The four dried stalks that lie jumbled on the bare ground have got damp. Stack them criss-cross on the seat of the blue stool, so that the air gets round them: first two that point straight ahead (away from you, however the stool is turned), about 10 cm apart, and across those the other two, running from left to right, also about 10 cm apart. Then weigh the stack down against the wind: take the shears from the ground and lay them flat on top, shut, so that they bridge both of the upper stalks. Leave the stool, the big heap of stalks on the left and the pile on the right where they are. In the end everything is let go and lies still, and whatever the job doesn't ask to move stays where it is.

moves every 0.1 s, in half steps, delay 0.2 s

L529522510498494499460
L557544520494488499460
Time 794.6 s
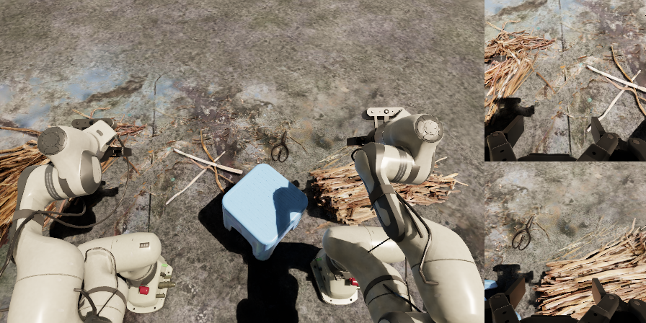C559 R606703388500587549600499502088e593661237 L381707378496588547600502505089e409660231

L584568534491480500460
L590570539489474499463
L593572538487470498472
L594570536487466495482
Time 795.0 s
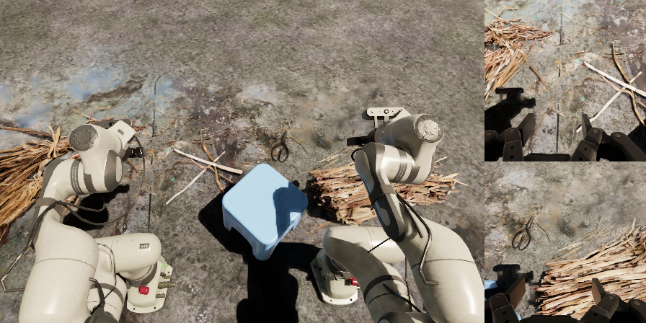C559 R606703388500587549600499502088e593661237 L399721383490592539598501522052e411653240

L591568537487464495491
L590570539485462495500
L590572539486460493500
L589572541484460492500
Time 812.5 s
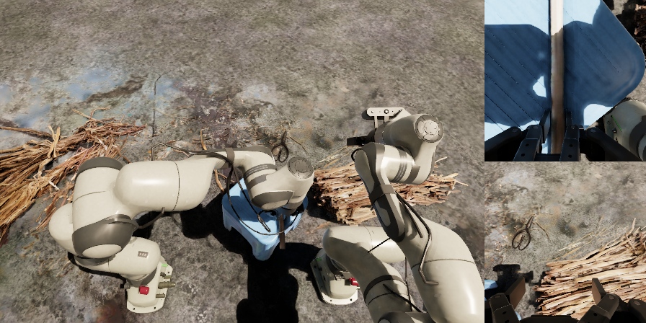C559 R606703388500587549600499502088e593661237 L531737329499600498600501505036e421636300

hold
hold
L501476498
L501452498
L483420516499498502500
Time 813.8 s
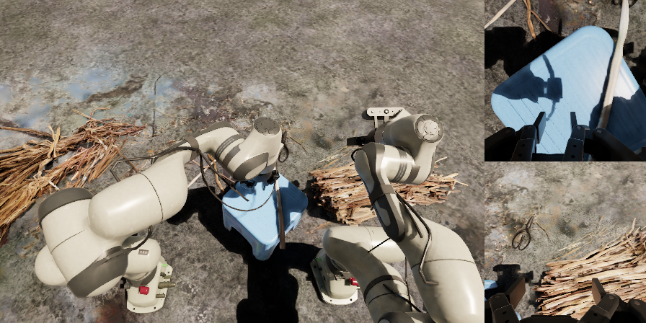C559 R606703388500587549600499502088e593661237 L506725356499600498597501526037e416635282

L414520589500476500500
L412520590500474500500
L414524591502472501500
L419536589502472501500
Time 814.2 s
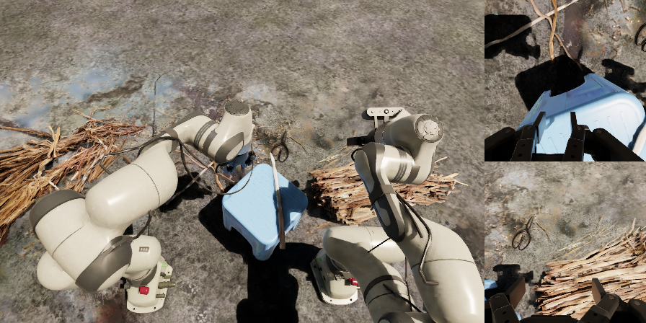C559 R606703388500587549600499502088e593661237 L487729375500600499590501544037e416635284

L421546585502472501500
L424560583500472500500
L426568579500474500500
L434582572501474503500
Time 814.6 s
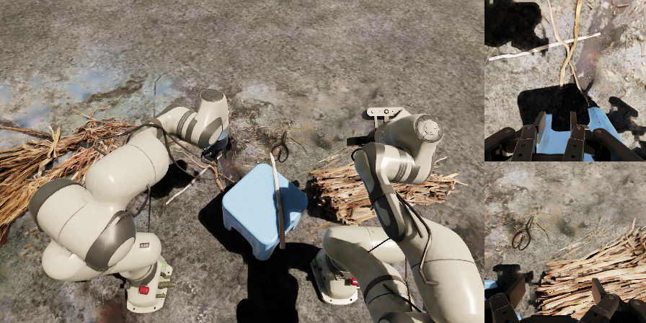C559 R606703388500587549600499502088e593661237 L467740395500600499576500565037e413634297

L439588568501474503500
L449600557502478501500
L452608554502480501500
L459616546502480501500
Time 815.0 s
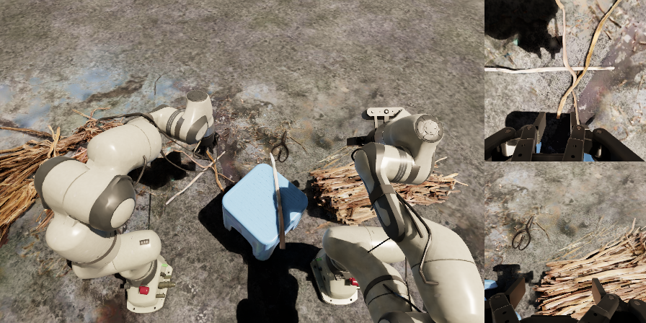C559 R606703388500587549600499502088e593661237 L454759409500600500563500578037e408637315

L466618541500482500500
L471602535502488501500
L476586530501492503500
L484562523
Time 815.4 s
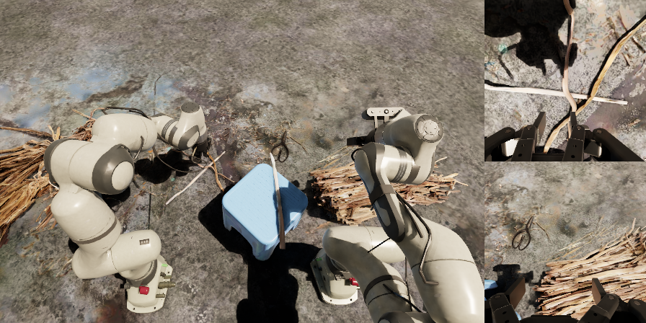C559 R606703388500587549600499502088e593661237 L447783416500600500553500585037e402644332

L488550519
L495524511
L498506504
L502496501
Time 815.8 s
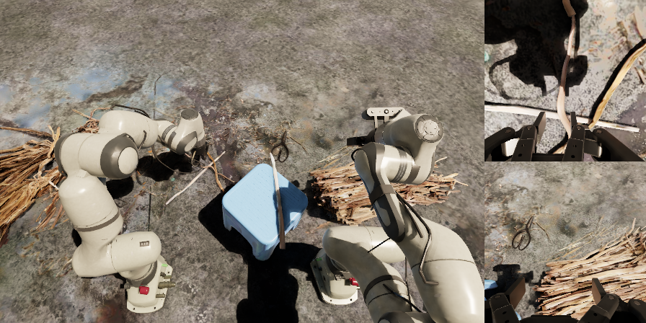C559 R606703388500587549600499502088e593661237 L444791419500600500552501585037e401649340

hold
hold
hold
hold
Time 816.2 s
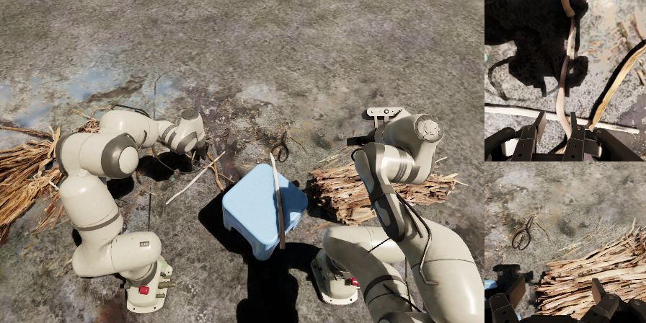C559 R606703388500587549600499502088e593661237 L445791419499600500552501585037e401650341

L494522504
L488542505
L492548507
L500538504
L503520504
L501516503
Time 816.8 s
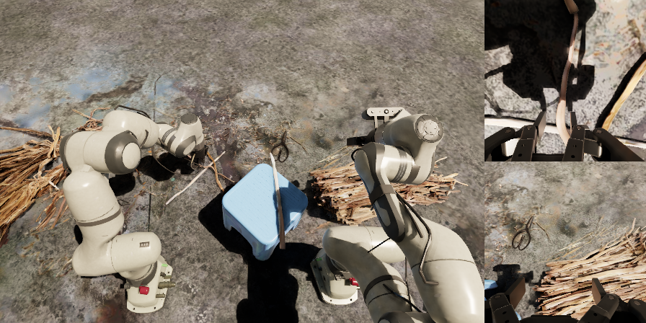C559 R606703388500587549600499502088e593661237 L443800419499600499552501585037e401653346

L498512504
L501508503
L501502503501500498464
L501502503501500498464
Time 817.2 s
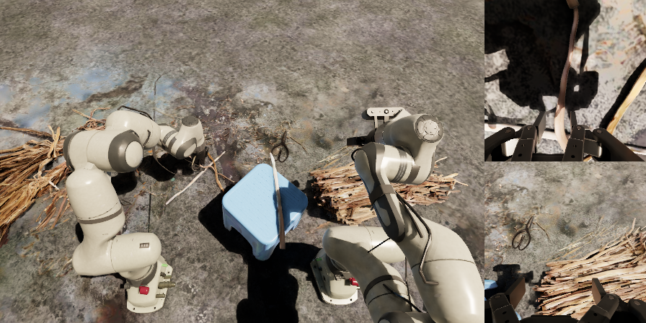C559 R606703388500587549600499502088e593661237 L443802419499600499552501585035e401655347

L499502502501500498467
L500502500500500500477
L500500500500500500486
L500500500500500500490
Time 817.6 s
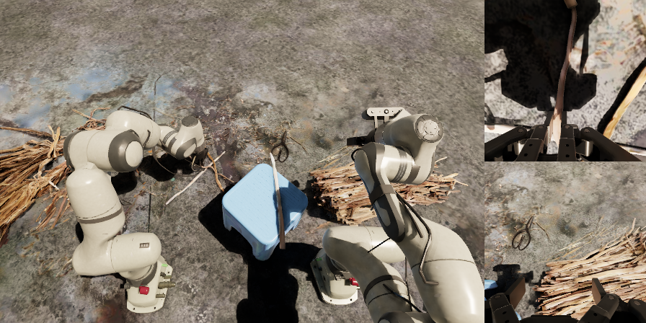C559 R606703388500587549600499502088e593661237 L443802419500600500552500585011e401655347

L500500500500500500490
L500500500500500500490
L500480500
L500460500
L498420499
L497398496
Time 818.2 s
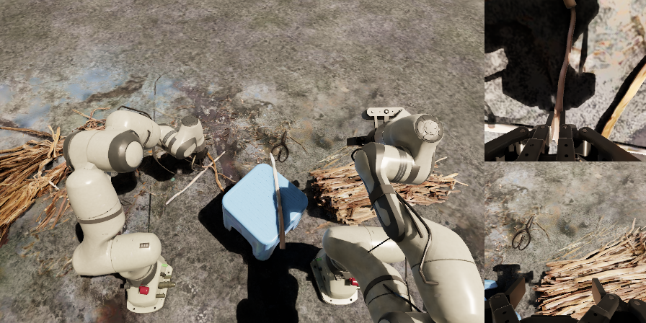C559 R606703388500587549600499502088e593661237 L443797420500600500552500585010e401651342

L491382504
L485380512
L478380522
L475382523
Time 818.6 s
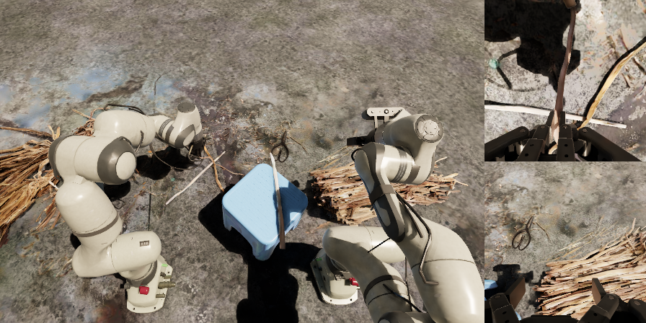C559 R606703388500587549600499502088e593661237 L441772423499600501552500585010e402643331

L477382524
L479382523
L488380510498510499490
L499380497498518499490
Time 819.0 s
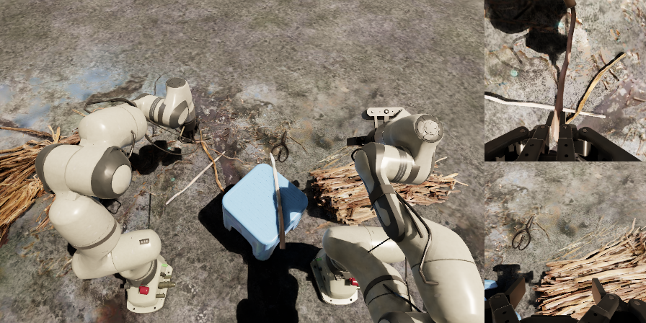C559 R606703388500587549600499502088e593661237 L436747428500600501553500585010e404638320

L527394464498522499490
L549410439497526501490
L569444416499530502490
L576466408500532500490
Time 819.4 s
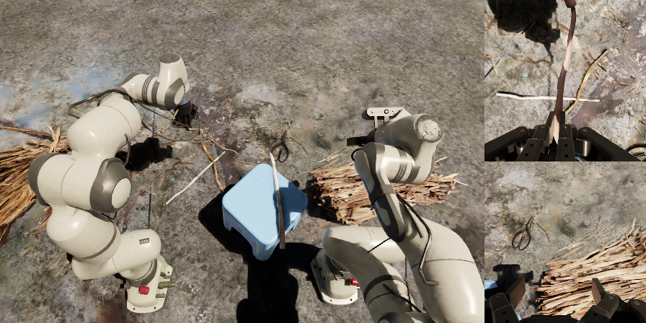C559 R606703388500587549600499502088e593661237 L441727422500600500566500575010e407636310

L576492404498534499490
L576500404500534500490
L577502407500534500490
L578502405500536500490
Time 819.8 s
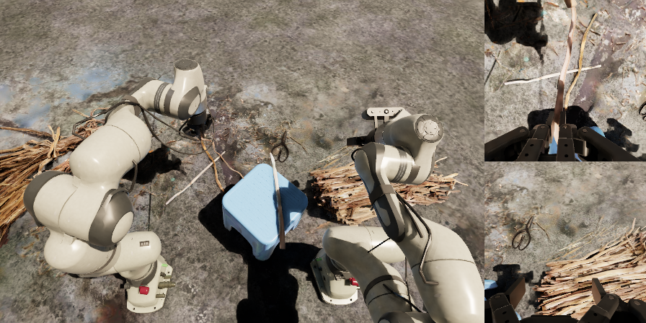C559 R606703388500587549600499502088e593661237 L458722403499600500583501556010e412634295

L577502407500534500490
L577502407500534500490
L577502407500532500490
L575502406500530500490
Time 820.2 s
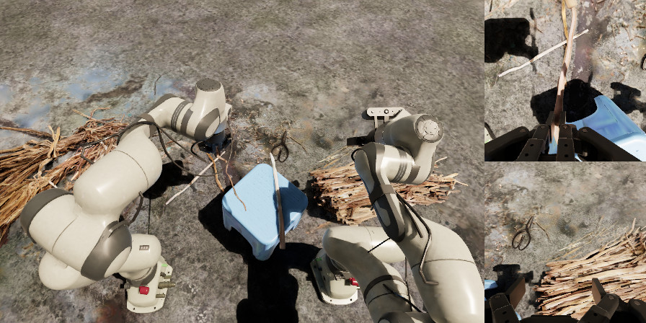C559 R606703388500587549600499502088e593661237 L476722382499600500595500531010e414634283

L577502407500526500490
L577502407500524500490
L566502419499518502490
L556502434499512502490
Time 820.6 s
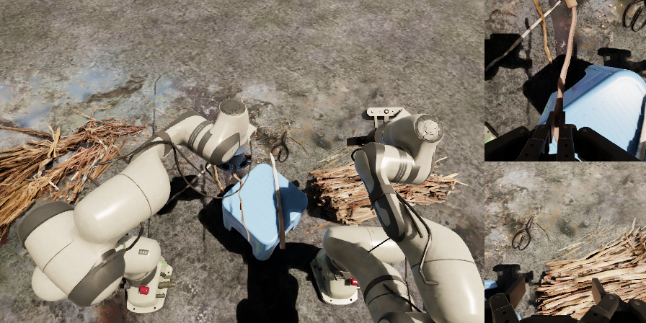C559 R606703388500587549600499502088e593661237 L495722360500600501600500508010e413636275

L539500455
L532502463
L516502481
L505502494
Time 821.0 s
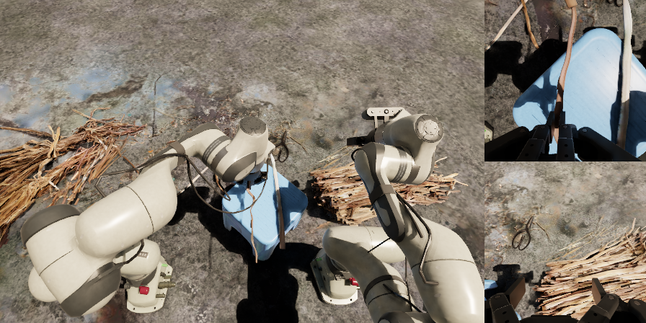C559 R606703388500587549600499502088e593661237 L503722351499600501600501505010e413636273

hold
hold
hold
hold
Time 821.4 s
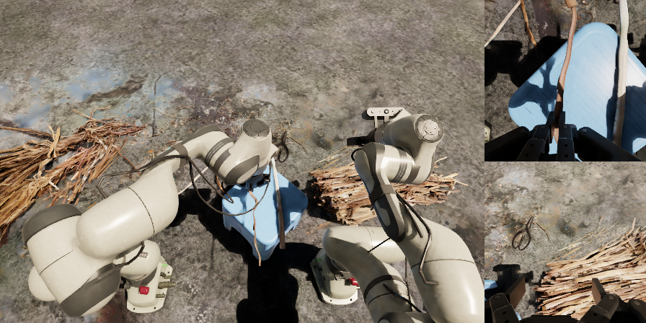C559 R606703388500587549600499502088e593661237 L503723350499600501600501505010e414636272

L497524501506500501491
L499546502513498500491
L499556502516498499491
L497546501512498499491
L498532504
L498526504
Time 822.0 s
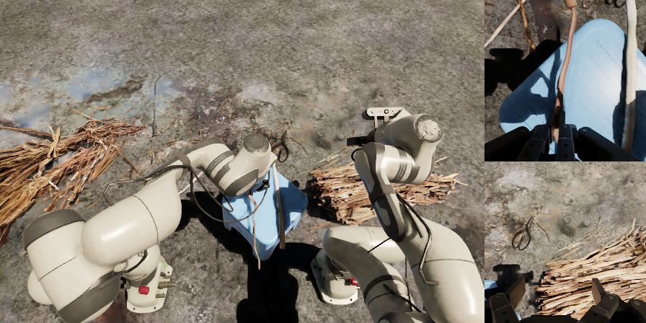C559 R606703388500587549600499502088e593661237 L503732350499600508600500506010e414637271

L501520503
L501516503
L501508503502500501520
L499504502502500501520
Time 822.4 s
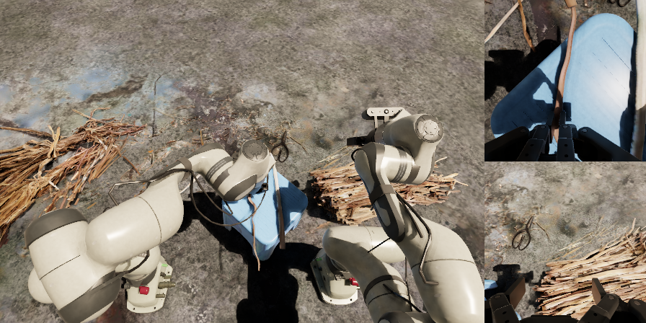C559 R606703388500587549600499502088e593661237 L503736350499600509600500506010e414637271

L499500502502500501519
L499500502500500500510
hold
hold
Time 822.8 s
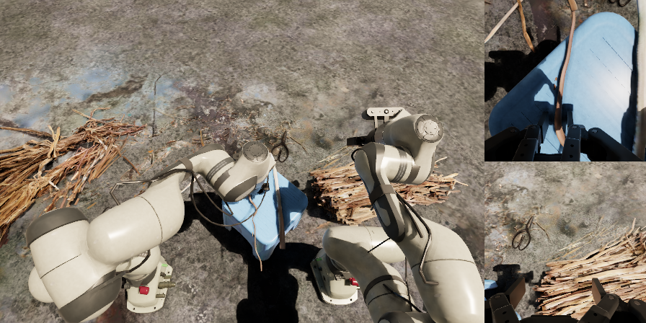C559 R606703388500587549600499502088e593661237 L503737350499600509600500506030e415637271

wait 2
L500476500
L500454500
L488424519
L475414537500496500500
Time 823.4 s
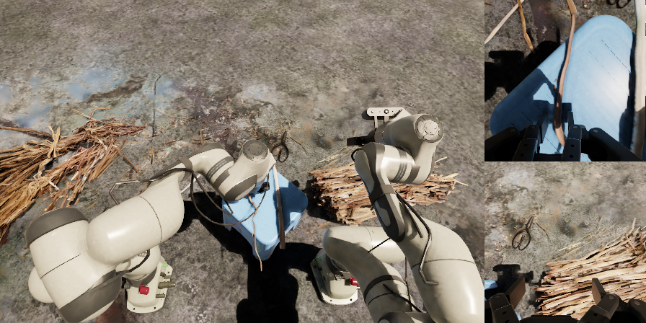C559 R606703388500587549600499502088e593661237 L503732351499600509600500506030e414637271

L454456578497492501500
L439504602497492501500
L438536614496490500500
L442528614498488499500
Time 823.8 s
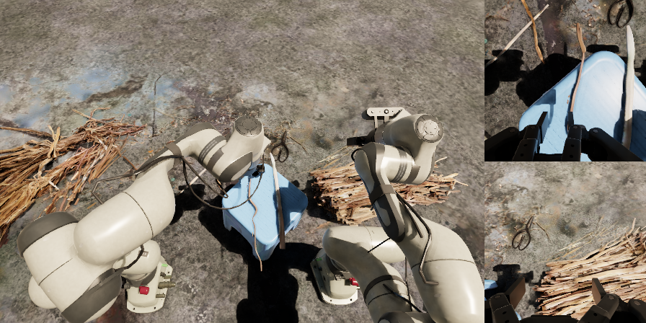C559 R606703388500587549600499502088e593661237 L494723365498600508599501511030e414636274

L443520608497488501500
L443524608497486501500
L443540608496486498500
L445548604498484499500
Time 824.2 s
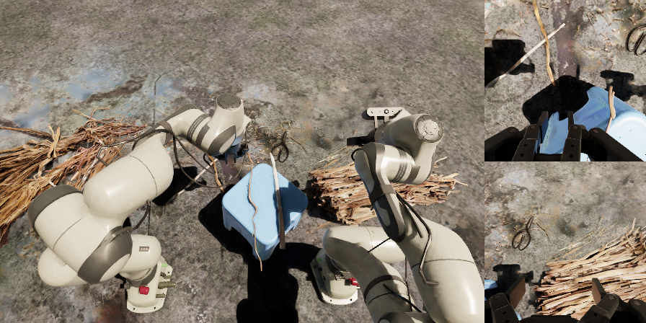C559 R606703388500587549600499502088e593661237 L481729389498600506598501521030e414634290

L448560594497484501500
L451566592497484501500
L454580586496484498500
L455590580498486499500
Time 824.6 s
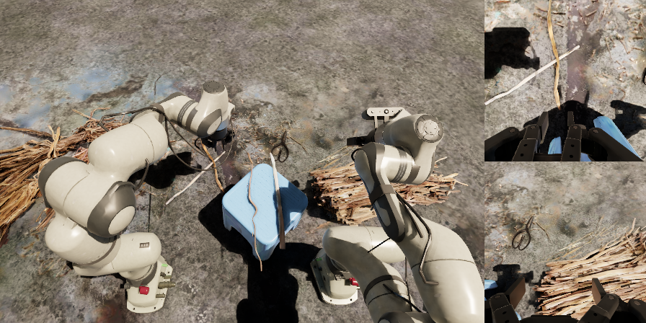C559 R606703388500587549600499502088e593661237 L468744412499600502594501534030e410637314

L461600568498488499500
L467604560500486500500
L469612552500488500500
L471614548500490500500
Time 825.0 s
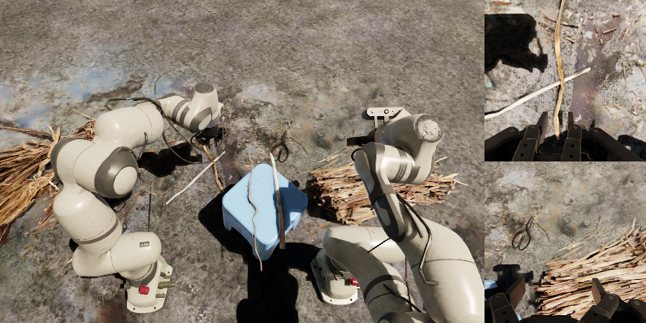C559 R606703388500587549600499502088e593661237 L460763424499600500590500543030e406644331

L476602539498492499500
L478586534
L485560526
L490546520
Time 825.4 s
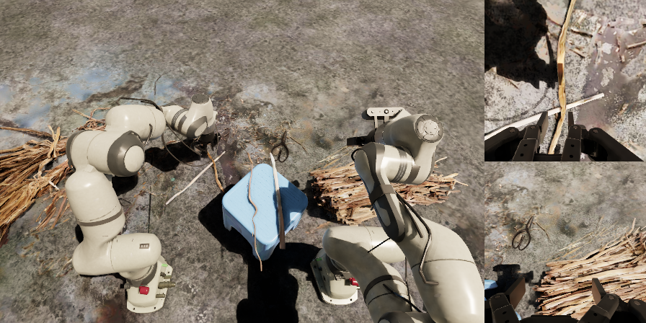C559 R606703388500587549600499502088e593661237 L454786432500600499588500548030e404654346

L496520512
L499504506
L502494501
hold
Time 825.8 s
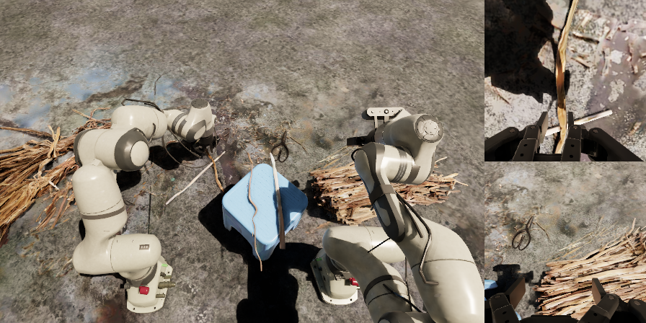C559 R606703388500587549600499502088e593661237 L453792434500600499588500547030e404658351

hold
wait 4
L495520509500498500500
L492540516500496500500
L497548514
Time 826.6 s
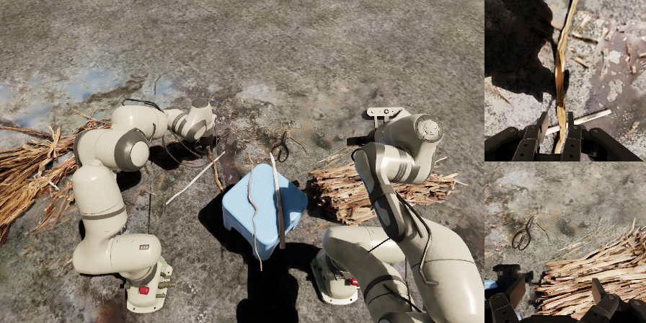C559 R606703388500587549600499502088e593661237 L452793435499600499587501549030e404660352

L503542508
L504522502
L503516504
L500510504500500500470
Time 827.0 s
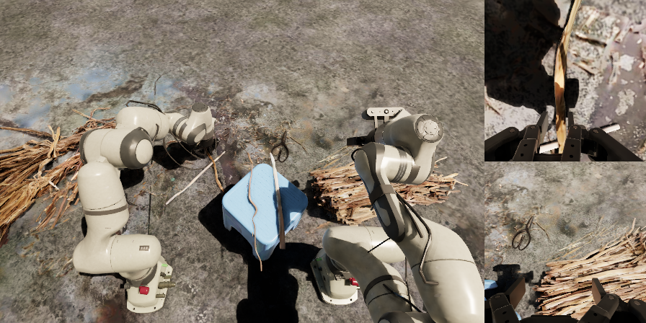C559 R606703388500587549600499502088e593661237 L452801435499600499587501549030e405663355

L502506505500500500471
L503502504502500501474
L502502501500500500484
L500502500500500500488
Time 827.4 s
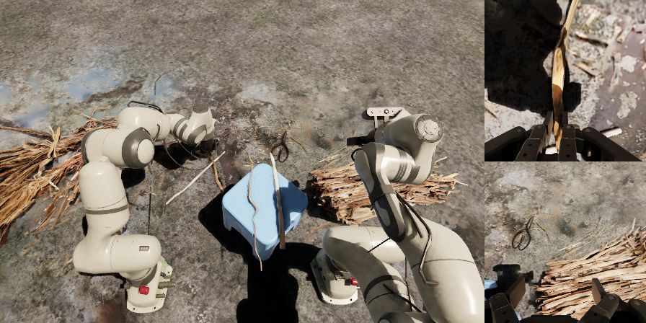C559 R606703388500587549600499502088e593661237 L452802436499600499587501549013e405664355

L500502500501500498488
L500502500501500498488
hold
hold
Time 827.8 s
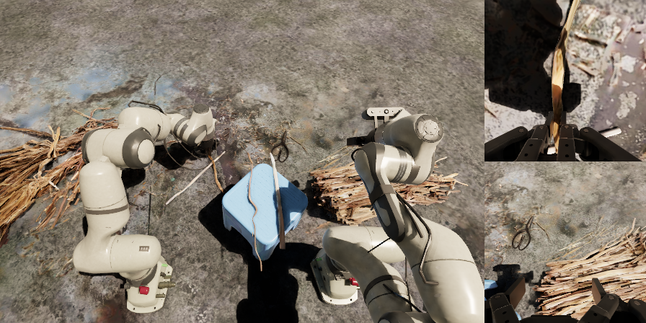C559 R606703388500587549600499502088e593661237 L452802436499600500587501549013e405664355

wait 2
L500482500
L500462500
L502420496
L504392493
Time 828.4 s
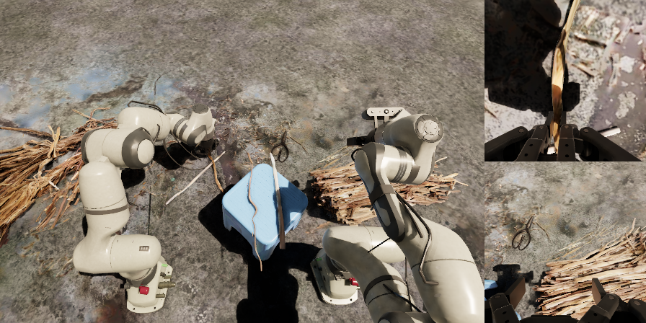C559 R606703388500587549600499502088e593661237 L452797437500600500587500549013e405660352

L510376485497512501490
L515376479497524501490
L523380473498532499490
L524380470498536499490
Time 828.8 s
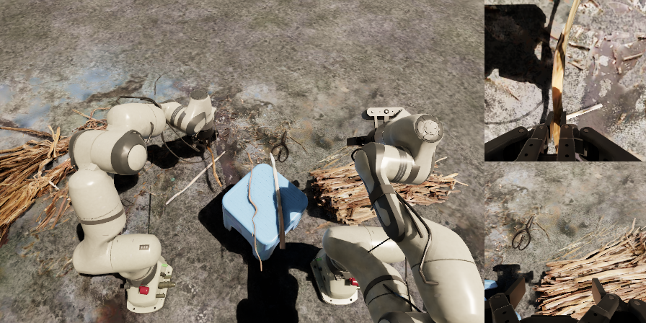C559 R606703388500587549600499502088e593661237 L455771434499600500593501538013e405650341

L523380467498542499490
L524378470498546499490
L531380466498550499490
L536384460497552501490
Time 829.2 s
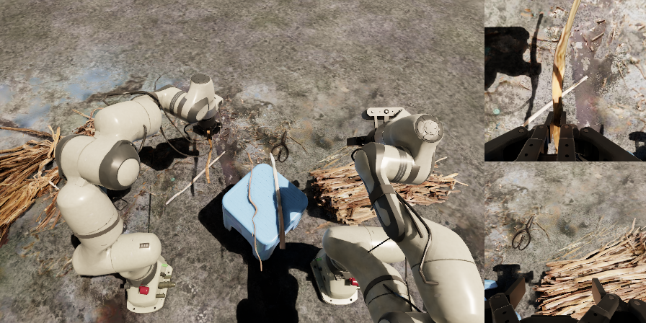C559 R606703388500587549600499502088e593661237 L459749429500600500599500510013e406643330

L550398447499554502490
L557406437500556500490
L570428424498556499490
L576444417497556501490
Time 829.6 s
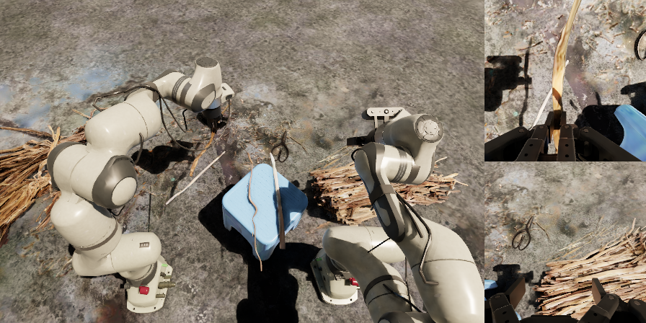C559 R606703388500587549600499502088e593661237 L472725417499600501593501463013e410638317

L582468414497556501490
L584480410500556500490
L582496409500554500490
L585506408500550500490
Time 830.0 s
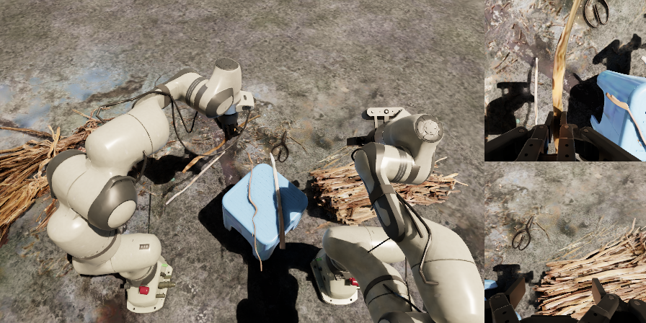C559 R606703388500587549600499502088e593661237 L489718398499600500568501427013e414636308

L587512412498548499490
L585512413500546500490
L585510413500540500490
L586510414500536500490
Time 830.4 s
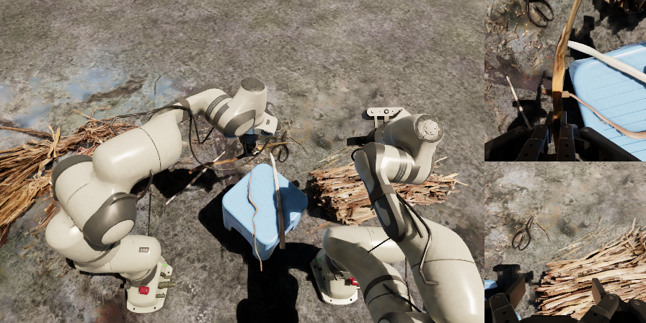C559 R606703388500587549600499502088e593661237 L508720379499600500538500407013e417635304

L576510426500528500490
L565508439500520500490
L547506456500510500490
L538502465
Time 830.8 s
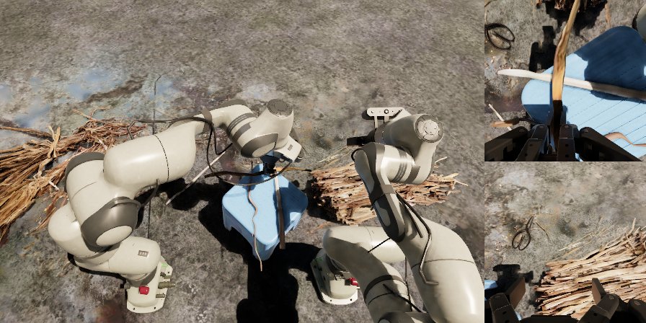C559 R606703388500587549600499502088e593661237 L522722365499600500520500402013e419636306

L517500484
L504498496
hold
hold
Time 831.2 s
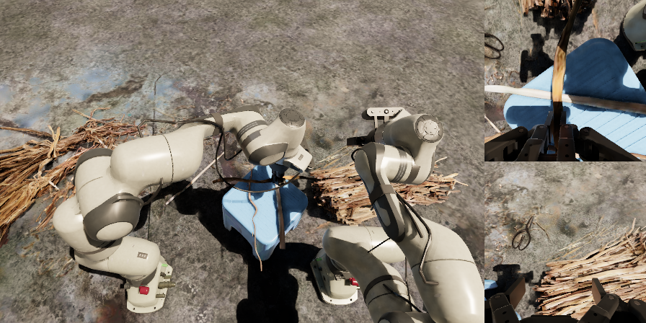C559 R606703388500587549600499502088e593661237 L527723360500600500519500402013e420637308

hold
hold
L498520495501496498490
L498544490501492494490
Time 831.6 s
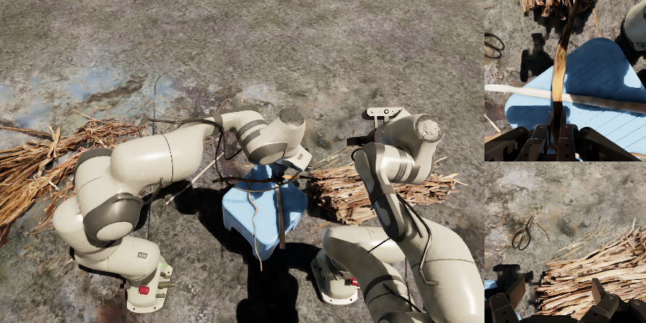C559 R606703388500587549600499502088e593661237 L527723360500600500519500402013e420637308

L500552491501494494490
L499540497
L501522503
L503518504
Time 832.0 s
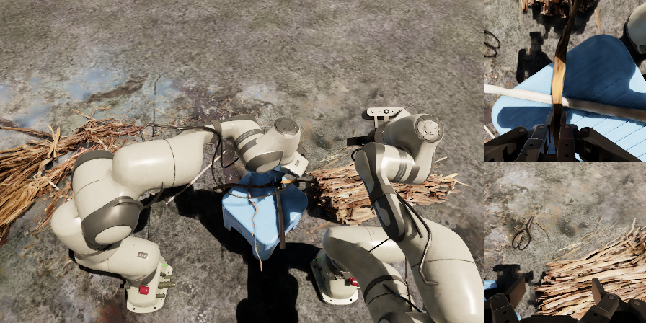C559 R606703388500587549600499502088e593661237 L526732359502600500522500402013e420637307

L502512501500500500520
L502504501500500500520
L502500501500500500520
L502500501500500500518
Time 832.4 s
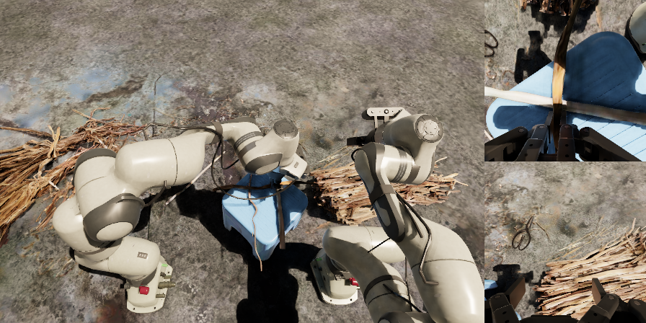C559 R606703388500587549600499502088e593661237 L526733359502600500522500402020e420637308

L502502501500500500508
L502502501
L502500501
hold
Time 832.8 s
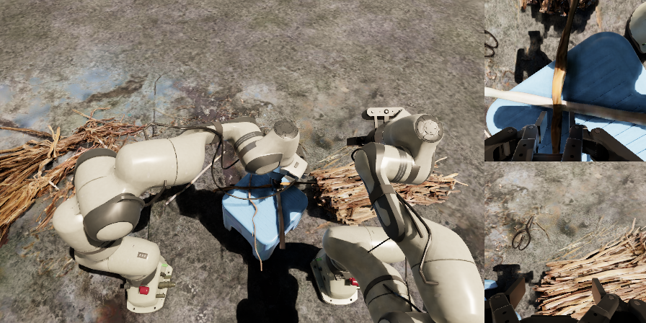C559 R606703388500587549600499502088e593661237 L526734359502600500522500402033e420637308

hold
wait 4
L498478499
L500456500
L478426507500498500500
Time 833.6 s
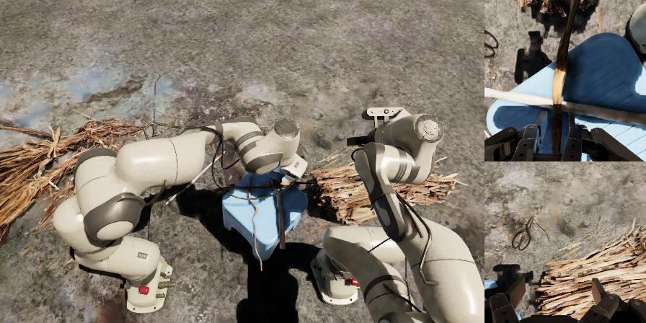C559 R606703388500587549600499502088e593661237 L527731359502600500522500402032e420636306

L456414516
L418456533500492500500
L396502541498488499500
L386534548498486499500
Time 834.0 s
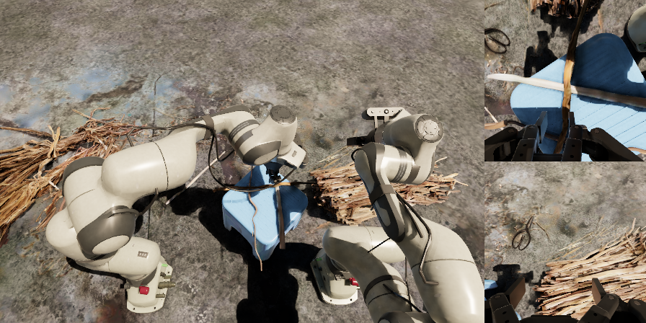C559 R606703388500587549600499502088e593661237 L518718363501600501525501403032e418635298

L391526550501486498500
L394520545500484500500
L392524544501482498500
L393532547501480498500
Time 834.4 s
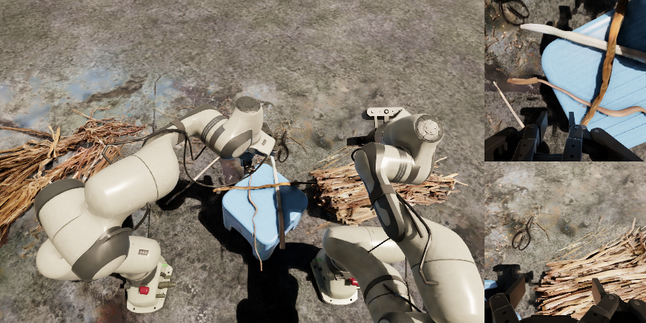C559 R606703388500587549600499502088e593661237 L490724375500600500539500408032e414634286

L395538543501480498500
L398548538500480500500
L399556536500480500500
L406568531500480500500
